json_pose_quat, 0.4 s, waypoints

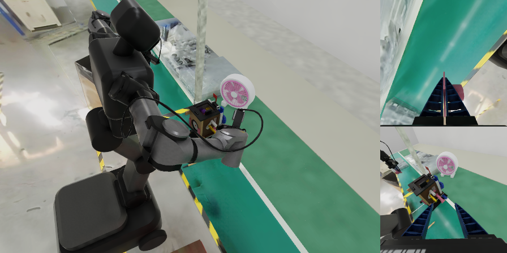R 358 -310 288, 45 71 -55, 77 -62 -17, 55. L 250 548 106, 14 -7 -99, -83 -55 -8, 4. Camera -130 -892 1081, 31 62 -73, 90 -43 1
{"right": {"position": [0.358, -0.310, 0.288], "rotation": [0.269, -0.810, -0.345, -0.391], "gripper": 0.055}, "left": {"position": [0.250, 0.548, 0.106], "rotation": [0.005, -0.876, 0.477, -0.077], "gripper": 0.004}}

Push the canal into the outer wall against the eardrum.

{"right": {"position": [0.370, -0.311, 0.327], "rotation": [0.180, -0.848, -0.248, -0.432], "gripper": 0.054}, "left": {"position": [0.247, 0.490, 0.129], "rotation": [-0.038, -0.846, 0.506, -0.162], "gripper": 0.000}}
